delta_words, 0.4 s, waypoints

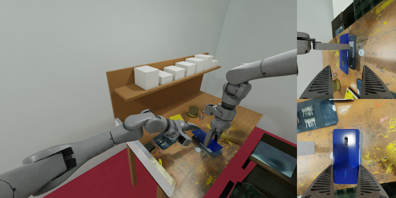R 357 551 468, -6 100 -1, 90 6 44, 74. L 251 519 488, 73 59 34, -52 81 -27, 96. Base. Camera 618, 0 50 87, 100 0 0

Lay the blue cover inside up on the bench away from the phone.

R left 56 up 61 near 21 tipnear 3 cw 11 tipleft 23 close 40 L left 60 up 68 near 42 tipaway 5 cw 4 tipright 21 open 4 B500500500
